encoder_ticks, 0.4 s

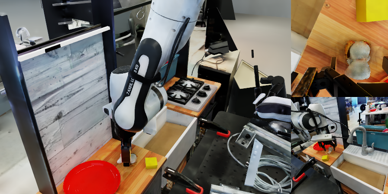R joints 5 54 -2 -111 4 165 -31, 568 35 23, 0 0 -100, -53 85 0, 78. Camera 152 563 656, 47 -73 -50, -84 -54 0
2110,2666,2031,786,2094,3926,1694,78

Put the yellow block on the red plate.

2100,2552,2034,686,2078,3915,1672,78
